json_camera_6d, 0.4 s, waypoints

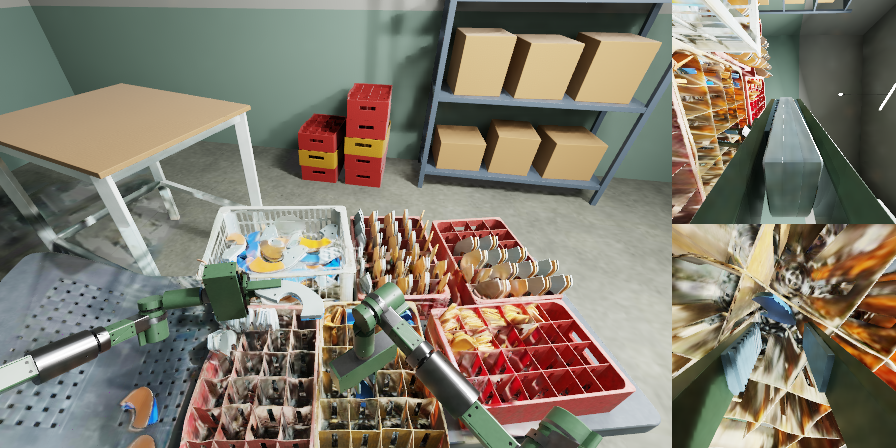R 70 391 790, 6 76 65, 86 -38 35, 38. L -144 150 771, 98 -10 15, 1 -79 -62, 12. Base. Camera 908, -1 -79 -62
{"right": {"position": [0.070, 0.391, 0.790], "rotation": [-0.512, -0.535, 0.671, 0.856, -0.376, 0.354], "gripper": 0.038}, "left": {"position": [-0.144, 0.150, 0.771], "rotation": [-0.179, -0.608, 0.773, 0.011, -0.787, -0.617], "gripper": 0.012}, "base": [0.000, 0.000, 0.000]}

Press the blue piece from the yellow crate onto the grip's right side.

{"right": {"position": [0.072, 0.424, 0.816], "rotation": [-0.513, -0.535, 0.672, 0.856, -0.375, 0.355], "gripper": 0.039}, "left": {"position": [-0.144, 0.150, 0.771], "rotation": [-0.179, -0.607, 0.774, 0.009, -0.788, -0.616], "gripper": 0.000}, "base": [0.000, 0.000, 0.000]}
